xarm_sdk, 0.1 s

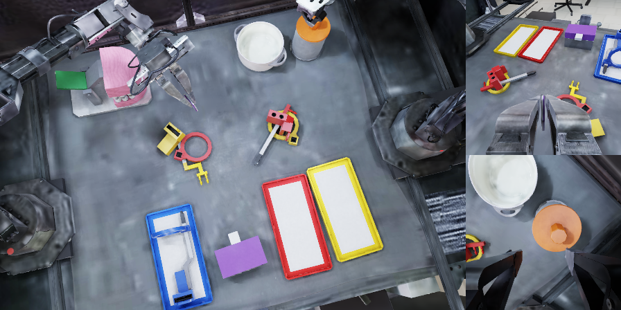R 283 -269 174, 1 2 -100, 63 -78 -1, 46. L 156 42 155, -73 -43 -53, -45 89 -11, 2. Camera -159 20 887, 24 -5 -97, -23 -97 -1
right.set_servo_cartesian([283.0, -268.8, 174.2, -179.6, -1.4, 39.2])
right.set_gripper_position(627)
left.set_servo_cartesian([155.7, 42.1, 155.2, -168.2, -57.3, -163.2])
left.set_gripper_position(28)

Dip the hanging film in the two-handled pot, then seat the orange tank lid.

right.set_servo_cartesian([293.9, -273.6, 170.7, -180.0, -1.0, 38.4])
right.set_gripper_position(639)
left.set_servo_cartesian([155.7, 42.1, 155.0, -168.2, -57.3, -163.1])
left.set_gripper_position(0)
